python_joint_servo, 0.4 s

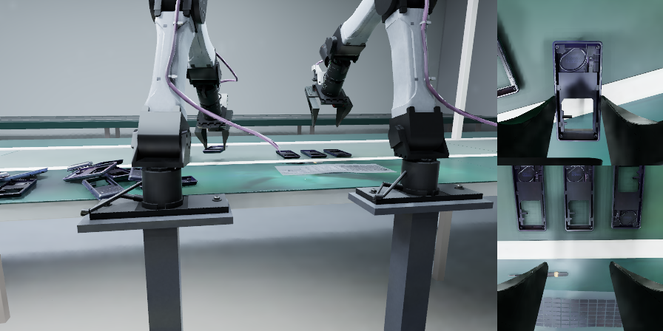R joints 0 105 81 -28 0 0, 460 -231 123, 61 0 -79, 0 -100 0, 75. L joints -13 117 82 -18 3 2, 480 114 54, 57 -18 -80, -27 -96 2, 54. Camera -536 176 192, 97 -16 -20, -16 -99 0
right.servo_j([-0.005, 1.838, 1.420, -0.489, 0.000, 0.001])
right.gripper.move(0.075)
left.servo_j([-0.224, 2.049, 1.437, -0.318, 0.051, 0.029])
left.gripper.move(0.054)

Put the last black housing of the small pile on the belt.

right.servo_j([-0.004, 1.809, 1.386, -0.491, 0.003, 0.000])
right.gripper.move(0.076)
left.servo_j([-0.201, 2.326, 1.788, -0.375, -0.114, -0.158])
left.gripper.move(0.014)
